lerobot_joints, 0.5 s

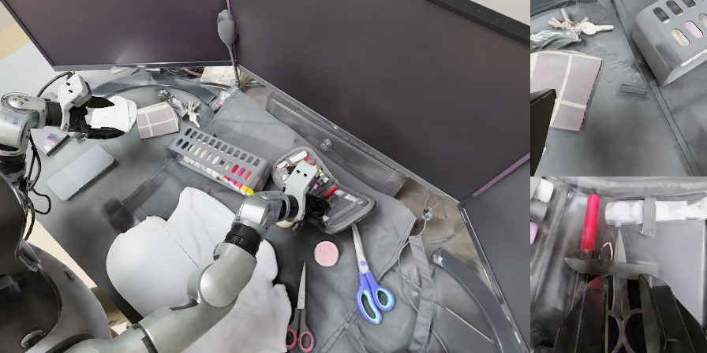R joints -85 -20 45 60 55 42 -28, 471 -170 88, 72 -32 -62, -5 -91 42, 14. L joints -22 55 36 -26 -6 81 -67, 289 282 179, 74 -30 -60, -37 -93 1, 82. Camera 177 -276 781, 33 31 -89, 67 -74 -1
{"right_j1.pos": -84.5, "right_j2.pos": -19.9, "right_j3.pos": 44.6, "right_j4.pos": 60.5, "right_j5.pos": 55.4, "right_j6.pos": 42.5, "right_j7.pos": -28.3, "right_grip.pos": 17, "left_j1.pos": -22.4, "left_j2.pos": 54.7, "left_j3.pos": 36.0, "left_j4.pos": -25.6, "left_j5.pos": -6.0, "left_j6.pos": 81.1, "left_j7.pos": -66.8, "left_grip.pos": 100}

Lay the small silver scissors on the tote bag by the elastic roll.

{"right_j1.pos": -83.8, "right_j2.pos": -19.7, "right_j3.pos": 45.2, "right_j4.pos": 60.8, "right_j5.pos": 54.9, "right_j6.pos": 41.9, "right_j7.pos": -27.7, "right_grip.pos": 17, "left_j1.pos": -22.4, "left_j2.pos": 54.7, "left_j3.pos": 36.0, "left_j4.pos": -25.6, "left_j5.pos": -6.0, "left_j6.pos": 81.1, "left_j7.pos": -66.8, "left_grip.pos": 100}
